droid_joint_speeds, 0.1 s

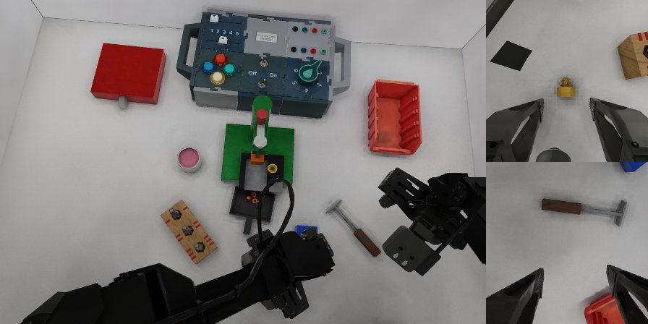R joints 4 -6 43 0 51 -139, 271 -275 147, 2 2 -100, 59 81 3, 60. L joints -66 35 9 -3 72 -6, 131 -20 45, -23 38 -90, 85 53 1, 57. Camera 154 16 774, 29 1 -96, 9 -100 1

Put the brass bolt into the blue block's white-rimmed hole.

[0.00, 0.01, 0.00, 0.02, -0.01, 0.01, 0.12, 0.01, -0.02, 0.01, 0.00, 0.00, 0.00, 0.17]
